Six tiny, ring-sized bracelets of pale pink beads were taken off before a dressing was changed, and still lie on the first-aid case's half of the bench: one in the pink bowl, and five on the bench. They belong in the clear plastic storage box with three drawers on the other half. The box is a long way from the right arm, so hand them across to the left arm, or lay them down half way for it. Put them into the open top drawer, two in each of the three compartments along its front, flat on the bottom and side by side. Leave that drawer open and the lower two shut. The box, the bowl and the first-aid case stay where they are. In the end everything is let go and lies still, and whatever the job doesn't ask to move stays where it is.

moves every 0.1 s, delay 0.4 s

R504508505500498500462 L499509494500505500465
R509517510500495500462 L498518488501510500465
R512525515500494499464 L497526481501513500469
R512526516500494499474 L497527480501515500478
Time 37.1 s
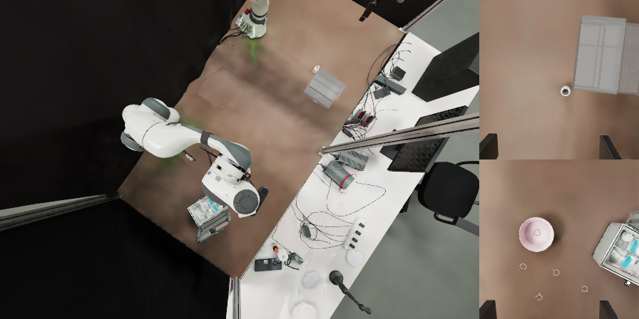C588 R496698220493600501449497414089e405659283 L650698436509600498451503413089e550657504

R511526516500493499483 L498527481501516500487
R513527516500493499493 L498528481501516500500
R513527516500493499500 L498527481500515500500
R512526516500493499500 L498527481501515500500
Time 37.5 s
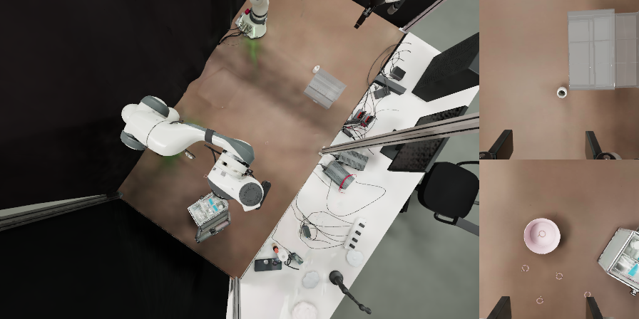C588 R500707226494600500457498410058e404658285 L649707429508600498435504424058e551657503

R512525517500494499500 L497527481501516501500
R512526516500494500500 L497528480501516501500
R512526516500493500500 L498527481501515500500
R514526515500493499500 L498526482501515500500
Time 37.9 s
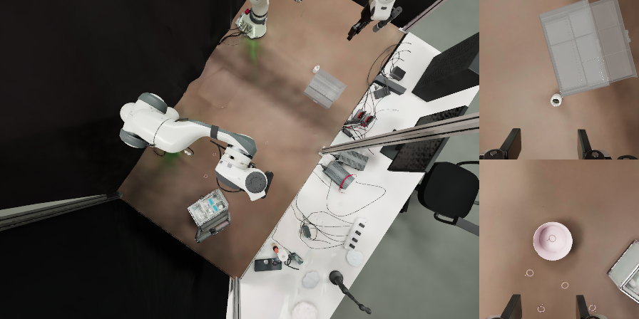C588 R506718233494600500467498406051e403658287 L648719421507600497419504441054e553659500

R513527515500493499500 L497526480501515500500
R513527515500493499500 L498528480500516500500
R513527515500493499500 L498528481500516500500
R513526515500493499500 L498527482501515500500
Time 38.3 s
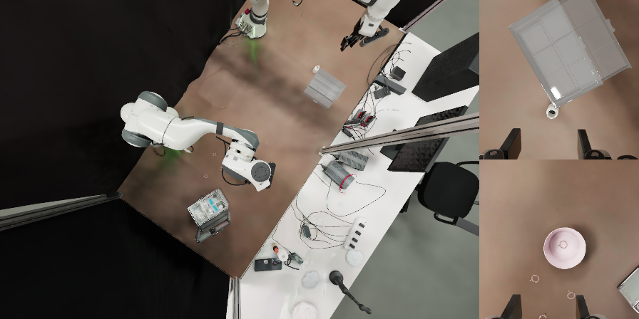C588 R511729240495600500477498403051e405658288 L646731413505600497407503463054e557661497

R513526515500493500500 L498526481501515500500
R514526515500494500500 L498526479501516500500
R514526515500494500500 L499526480501516500500
R513526514500493499500 L499526480501515500500
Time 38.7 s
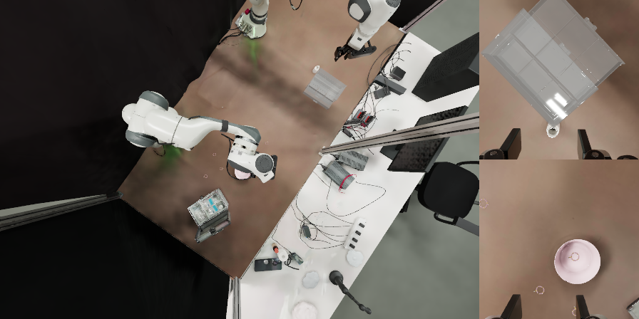C588 R517741247496600500488499401051e407659288 L645743405503600497401503486054e561664493

R513526515500493499500 L498527480501515500500
R513526515500493499500 L498527480501515500500
R513527515500493500500 L498526480501516500500
R513526515500493499500 L498526480501516500500
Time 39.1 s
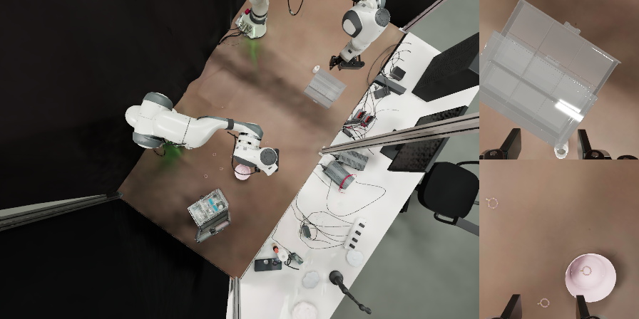C588 R522752254496600500498500400051e412660287 L644755396502600498400502510054e566669488

R514526515500493499500 L498526480500515501500
R514526515500493499500 L498527479500515501500
R513526515500494500500 L499526480501516500500
R514526515500494500500 L498526480501516500500
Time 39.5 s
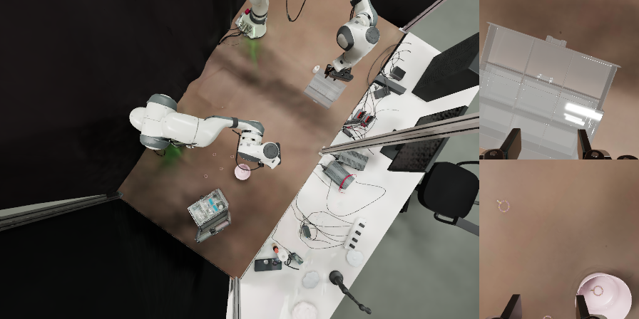C588 R528764261497600500509500400051e417663286 L643767388501600499406501533054e571675483

R514525515500493499500 L499514487500508500500
R515525515500493499500 L502503497
R514526514500493499500 L502495502
R514526515500493500500 L499498501
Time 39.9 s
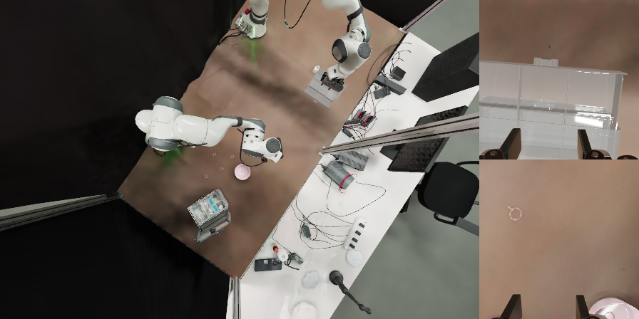C588 R533775269497600500519500402051e423666285 L641779380500600500416500555054e575681478

R514526515500493500500
R514525515500493499500
R515526515500493499500
R514526514500494500500
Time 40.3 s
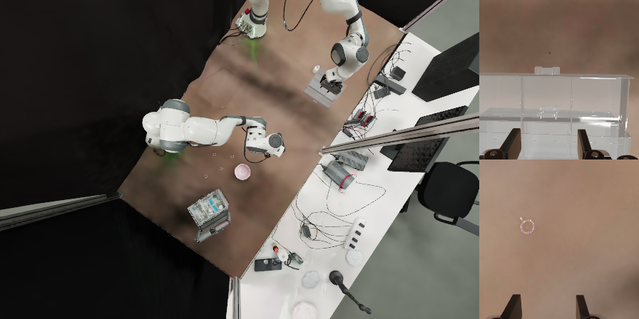C588 R539786276498600500529500404051e430671284 L642779379500600500417500556054e576684476

R514524513500494500500
R512519511500495499500
R509514509500496499500
R505507504
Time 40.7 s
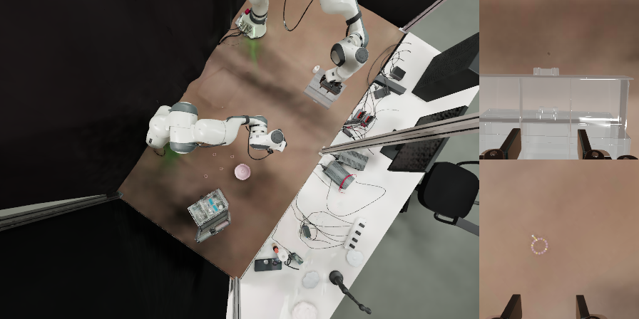C588 R544798283499600500539501408051e437677284 L642780379500600500417500556054e576684476

R505506503500498500500
R505507503
R505509505500498500500
R504507504
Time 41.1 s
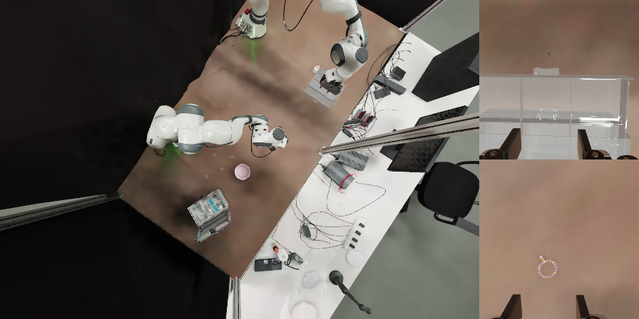C588 R548804287499600500545500410051e442682284 L642780379500600500417500556054e576684476

R503505502500498500500
R504504502
R504506503500499500500
R504506503500498500500
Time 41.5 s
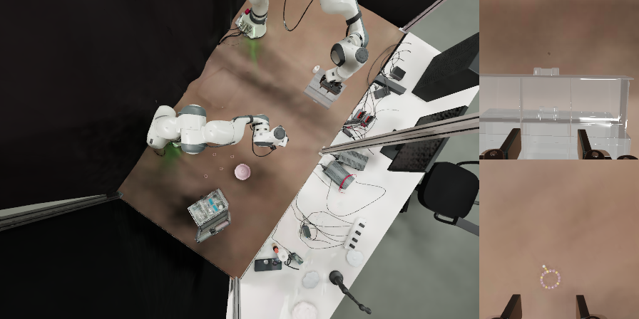C588 R549807289499600500547501412051e444685284 L642780379500600500417500556054e576684476

R502503501
hold
hold
hold
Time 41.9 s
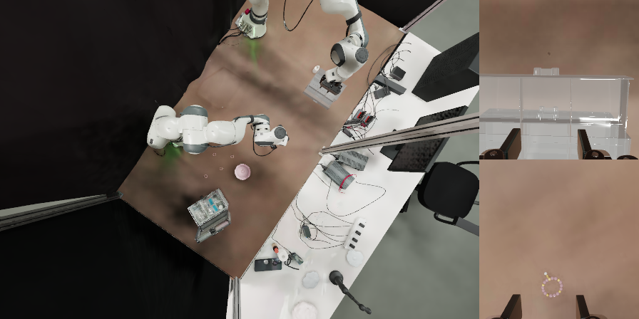C588 R550810290499600500549501413051e446686284 L642780379500600500417500556054e576684476

hold
R498510498
R497518498
R498520498
R500515498
R500510499
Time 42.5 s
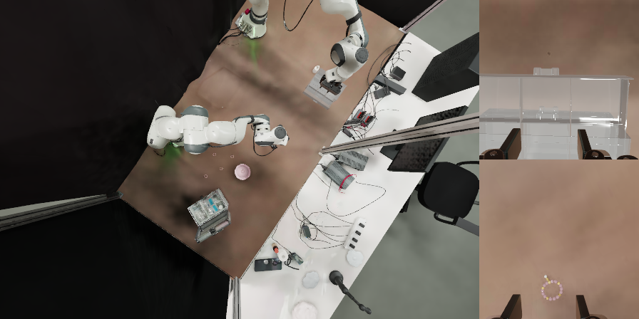C588 R550810290499600500550501413051e446687284 L642780379500600500417500556054e576684476

R500510499
R501508499
R501506499
R501506500
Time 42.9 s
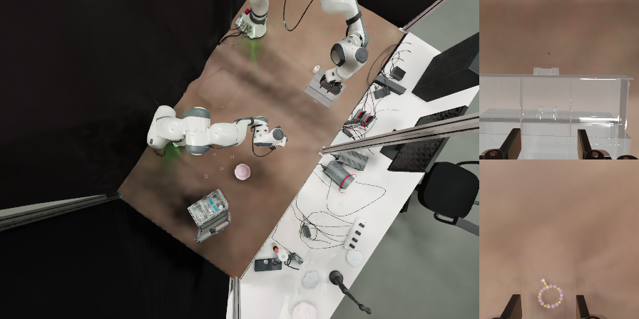C588 R549817289499600501550501413051e448690283 L642780379500600500417500556054e576684476

R501507500
R501506500
R501504499
R501503499
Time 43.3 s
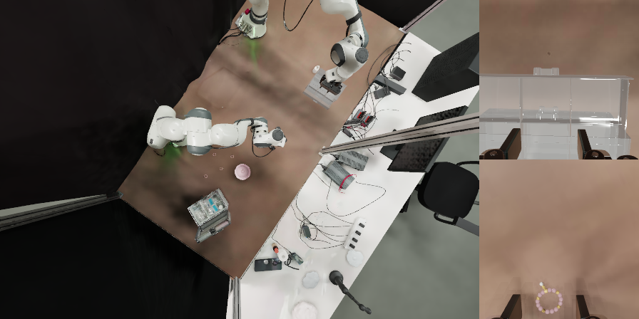C588 R549820289499600501550501413051e449691283 L642780379500600500417500556054e576684476

R501504500
R501503500
R501503500
R500503500
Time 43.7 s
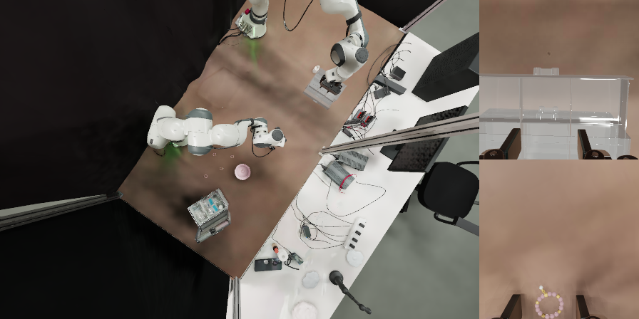C588 R549822289499600501550501413051e449692283 L642780379500600500417500556054e576684476

R500503500
R500503500
R500503500
R500503500
R500503500
R500503500
R500503500
R500503500
R500503500
R500503500
R500503500
R500503500
R500500500499501499460
R500498500499501499460
R499498500500500500460
R498499501501500501461
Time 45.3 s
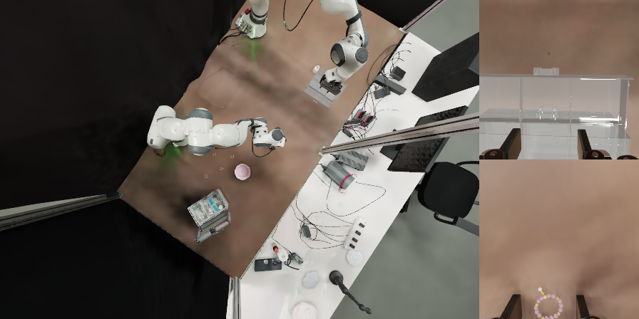C588 R550822289499600500550501413051e450692283 L642780379500600500417500556054e576684476

R498500501501500501471
R499500501500500500475
R499496501500500500475
R499491501500500500475
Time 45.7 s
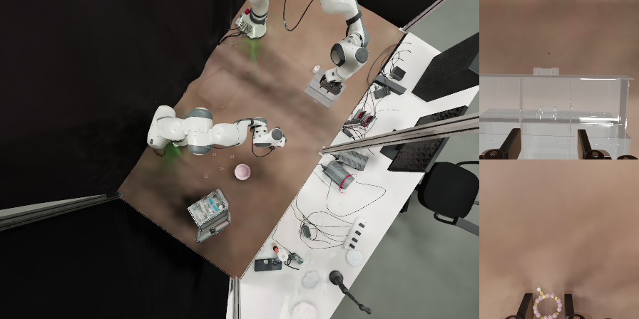C588 R550822289500600500549500413026e449691284 L642780379500600500417500556054e576684476

R499481501
R499474500
R498472500
R499474500
R499486500
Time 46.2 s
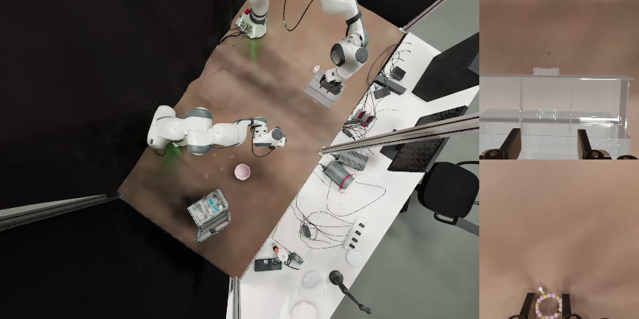C588 R550819289500600499549499413026e448690284 L642780379500600500417500556054e576684476

R499495500
hold
hold
R501497500
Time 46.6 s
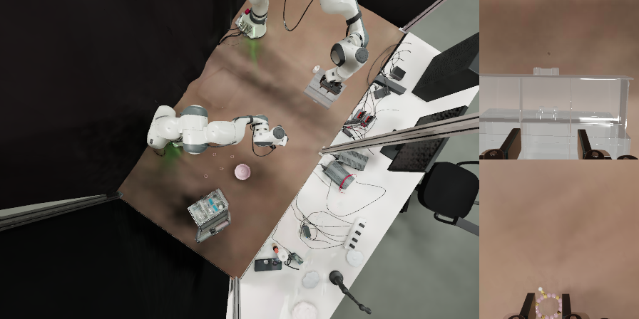C588 R550809289500600499549499413026e445686284 L642780379500600500417500556054e576684476

R500498501
hold
hold
hold
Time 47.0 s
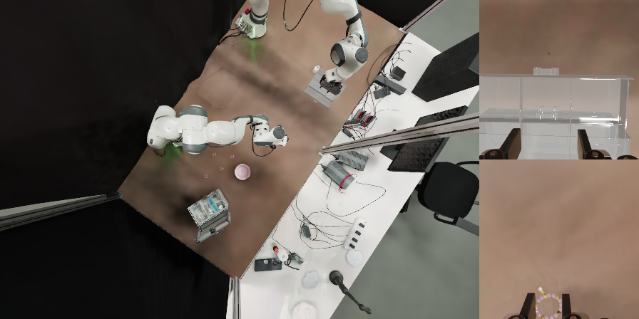C588 R550809289500600499549499413026e445685284 L642780379500600500417500556054e576684476

R499500511500505500490
R498501522500509500490
R497502532500512500490
R498502533500515500490
R498502531499515500490
R498502532499515500490
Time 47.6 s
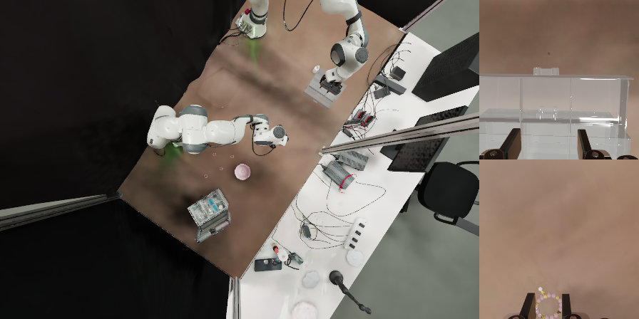C588 R549809293500600500543500410026e445685286 L642780379500600500417500556054e576684476

R498502534499515500490
R499502533500515500490
R499502532500515499490
R499502532499515499490
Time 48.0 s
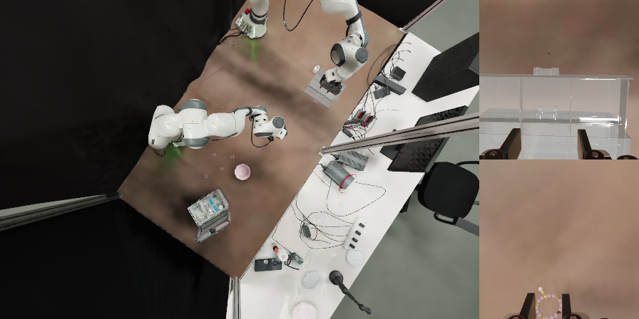C588 R548810308499600500521501402026e446685292 L642780379500600500417500556054e576684476

R498507531499513500490
R499511531499512500490
R501519518500507500490
R502524508
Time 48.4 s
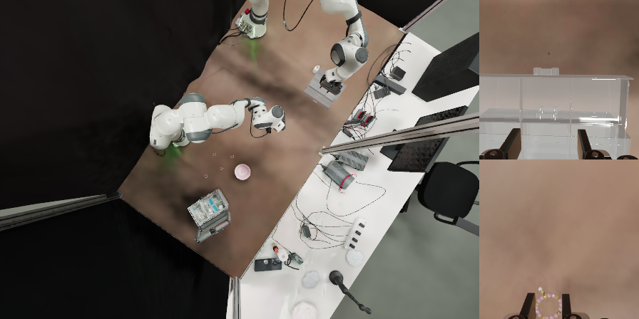C588 R547811323500600501499501400026e446685299 L642780379500600500417500556054e576684476

R502520499
R503514499
R502505500499500499525
R502503500499500499525
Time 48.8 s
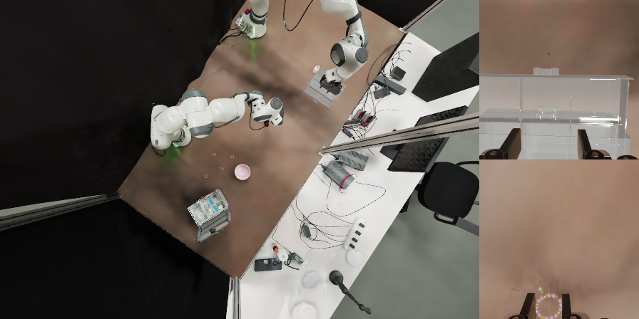C588 R545817332499600501488501401026e448688303 L642780379500600500417500556054e576684476

R501502499499500500525
R501502499499500500518
R501496499499500500509
R501490500
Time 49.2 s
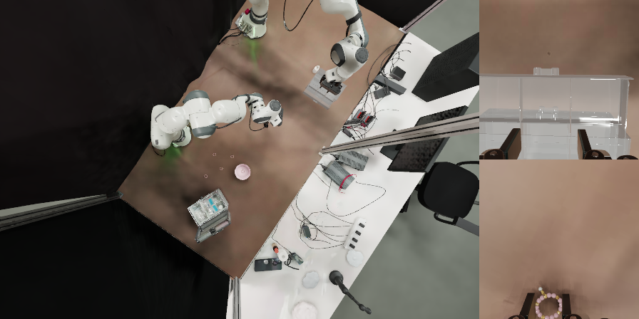C588 R546821332499600501489501401033e450690303 L642780379500600500417500556054e576684476

R500481500
R499475500
R498477500
R498481500
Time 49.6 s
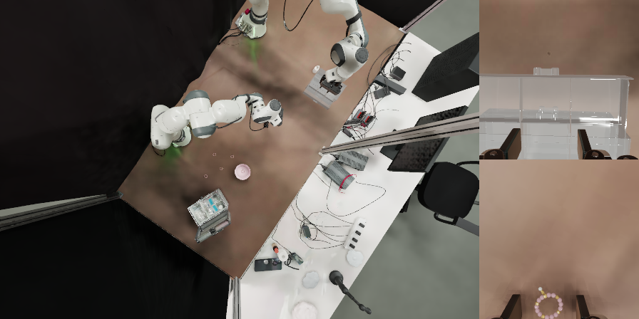C588 R546819332500600500489500401051e449689304 L642780379500600500417500556054e576684476

R499491499
R499498500
R499502501
hold
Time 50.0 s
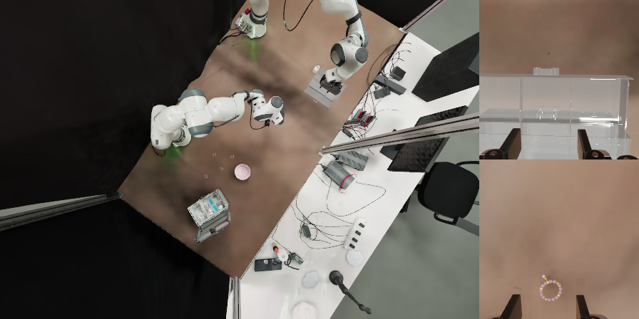C588 R546810332500600499489499401051e446686304 L642780379500600500417500556054e576684476

hold
hold
hold
R493500493501503500500 L491502496
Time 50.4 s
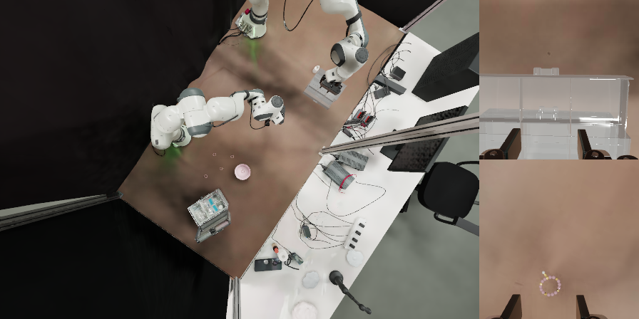C588 R546809332499600500489499401051e445684303 L642780379500600500417500556054e576684476

R486500485501505500500 L482505491
R479499477500507499500 L474508487
R477499477499508499500 L473509487
R476499478499508500500 L473509487
R477500477500508500500 L472508487
R478499475500508500500 L472508487
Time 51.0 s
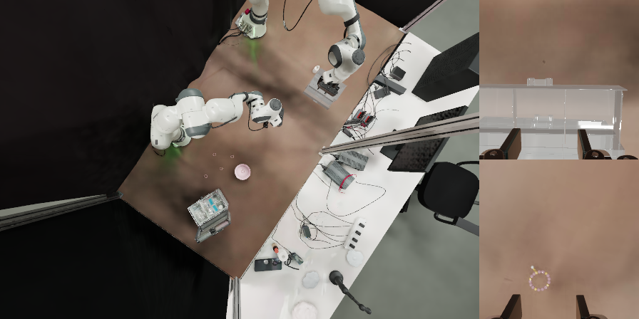C588 R542809326499600501482500402051e443681301 L635782376500600500417500556054e575683475

R476499476500508500500 L472508487
R476499477500507499500 L473509487
R477499477500507499500 L473509487
R477500476500508500500 L473510486
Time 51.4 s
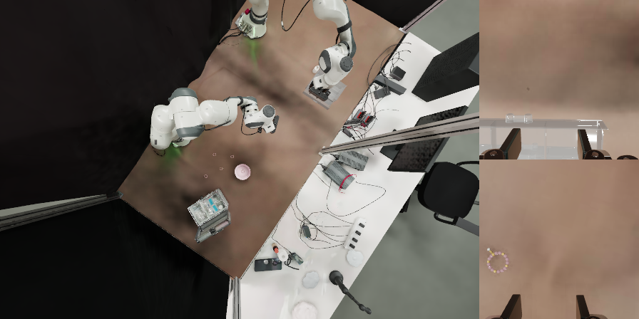C588 R532809316499600500470500405051e437675299 L623785370500600500417500556054e572683473

R477499477500508500500 L473510486
R477499477500508500500 L473509486
R476499477499508500500 L473509486
R477499477500508500500 L473509486
